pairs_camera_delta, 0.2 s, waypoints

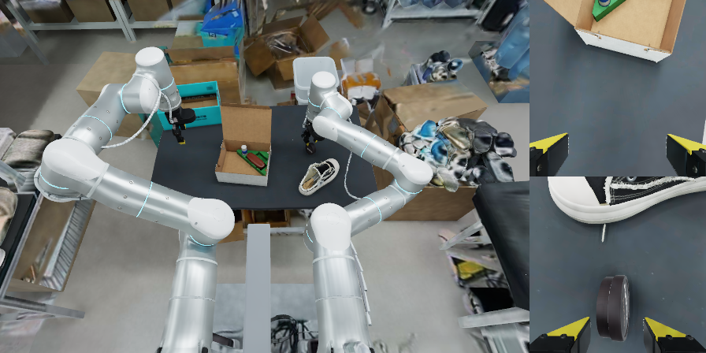R 249 -187 1502, 2 53 85, -89 39 -22, 45. L -387 -193 1306, 2 53 85, 12 84 -53, 85. Camera 1266, -2 -53 -85

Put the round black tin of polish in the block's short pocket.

R: position x=+0 y=+5 z=+6 rotation rx=-0.2 ry=+0.0 rz=-0.3 grip=-1 | L: rotation rx=+0.0 ry=+0.0 rz=-0.1 grip=+1
